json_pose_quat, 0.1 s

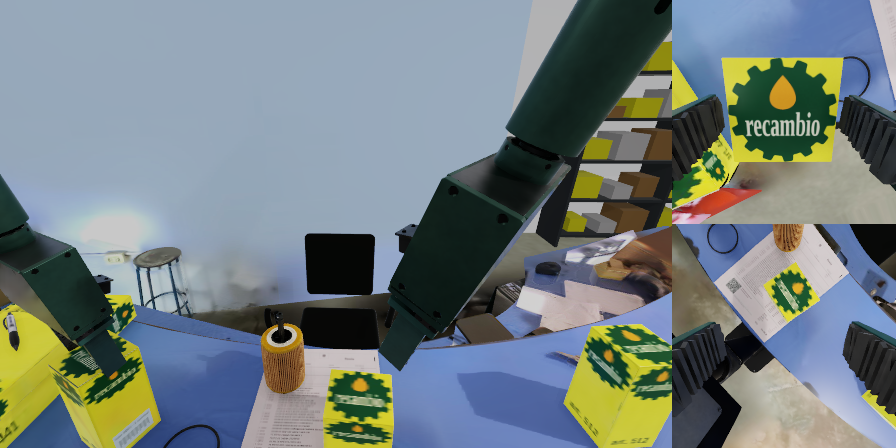R 286 -75 250, 23 25 -94, 76 -65 1, 80. L 358 317 151, 15 -9 -99, -47 -88 1, 80. Base. Camera 43 1 451, 93 1 -38, 1 -100 -1
{"right": {"position": [0.286, -0.075, 0.250], "rotation": [0.070, -0.895, -0.411, -0.159], "gripper": 0.080}, "left": {"position": [0.358, 0.317, 0.151], "rotation": [0.026, 0.967, -0.242, 0.082], "gripper": 0.080}, "base": [0.000, 0.000, 0.000]}

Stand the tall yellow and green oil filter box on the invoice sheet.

{"right": {"position": [0.286, -0.075, 0.251]}, "left": {"position": [0.358, 0.317, 0.147], "gripper": 0.079}}
